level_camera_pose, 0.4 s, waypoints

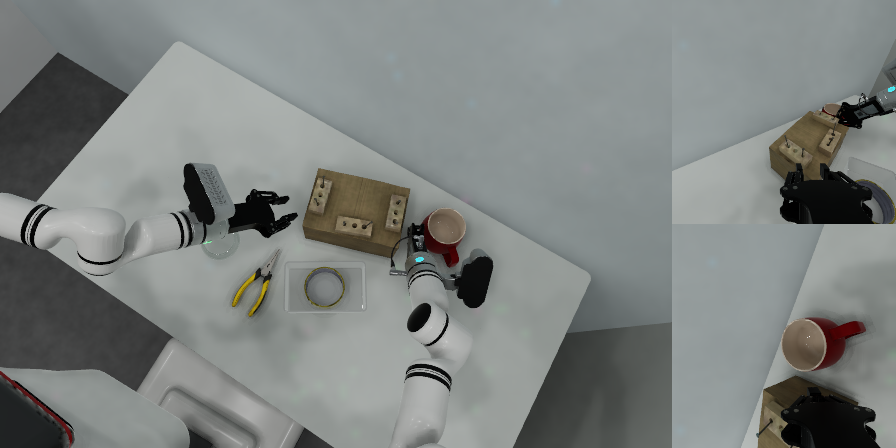R 165 904 250, 5 76 65, -5 66 -75, 0. L -89 808 269, 71 60 35, 45 0 -90, 30. Camera 986, 1 96 28, 100 -1 0
R541726313505576565495566425000 L478702317571560535545500410030

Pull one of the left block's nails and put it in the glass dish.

R540726313504576565496565424000 L478702317571560535544500410029
